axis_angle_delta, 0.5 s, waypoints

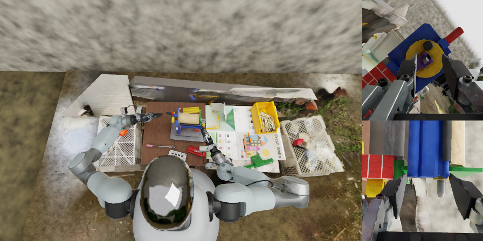R 400 -151 222, 89 44 -4, 5 0 100, 51. L 474 111 254, 13 -98 16, -65 4 76, 29. Camera 63 -34 1337, 33 1 -94, 3 -100 0

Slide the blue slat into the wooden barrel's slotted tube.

right position: 0.0 1.2 0.0; rotation: 0.97 0.17 -0.19 0.1; gripper: 3.7
left position: 0.0 0.0 0.0; gripper: 3.0
